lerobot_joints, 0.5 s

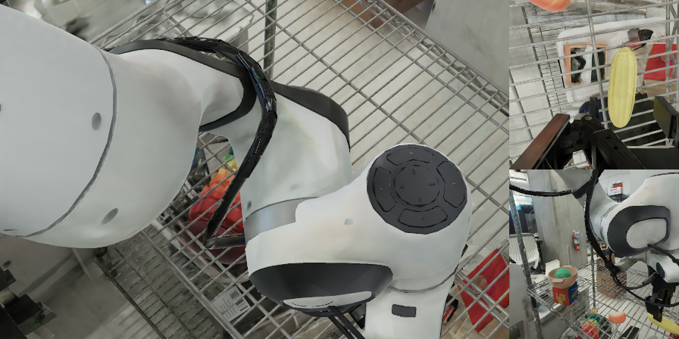R joints 2 48 -18 -98 32 154 60, 689 -181 69, 21 -2 -98, 97 -11 21, 57. Camera 374 -280 842, 33 38 -86, 75 -66 0
{"j1.pos": 2.2, "j2.pos": 48.1, "j3.pos": -17.8, "j4.pos": -98.2, "j5.pos": 31.9, "j6.pos": 153.8, "j7.pos": 60.4, "grip.pos": 64}

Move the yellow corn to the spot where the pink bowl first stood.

{"j1.pos": 2.0, "j2.pos": 53.8, "j3.pos": -17.5, "j4.pos": -93.4, "j5.pos": 32.6, "j6.pos": 154.5, "j7.pos": 62.8, "grip.pos": 63}
